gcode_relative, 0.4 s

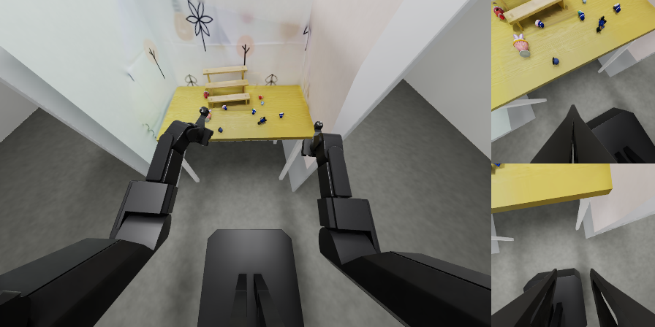R 581 -263 118, 39 -6 -92, -13 -99 1, 50. L 639 191 160, 55 -28 -79, -45 -89 0, 0. Base. Camera 219 26 642, 50 0 -87, 0 -100 0

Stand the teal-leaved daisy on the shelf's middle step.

M100 (base) 18.3 8.6 0.1
